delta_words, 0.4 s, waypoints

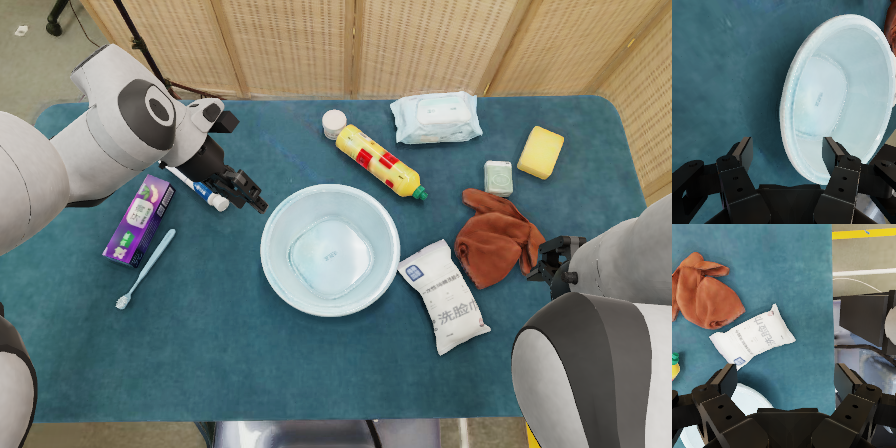R 247 520 86, 0 100 0, -8 0 -100, 85. L -164 707 320, 49 83 -26, 73 -56 -39, 62. Camera 837, 0 93 37, 100 1 0

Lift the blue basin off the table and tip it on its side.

L right 5 down 3 away 6 ccw 1 open 1
